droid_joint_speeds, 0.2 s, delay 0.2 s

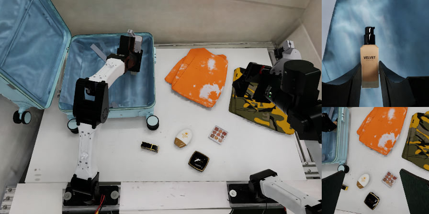R joints 18 54 80 -53 5 22, 250 -229 362, 88 19 -44, 6 -95 -30, 95. L joints -15 134 109 -19 -1 1, 583 164 70, 70 -15 -70, -25 -97 -3, 28. Camera -180 37 955, 51 1 -86, -1 -100 -1

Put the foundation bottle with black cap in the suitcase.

[0.00, 0.00, 0.00, 0.00, 0.00, 0.00, 0.00, 0.01, 0.12, -0.03, 0.14, 0.06, 0.03, 1.00]
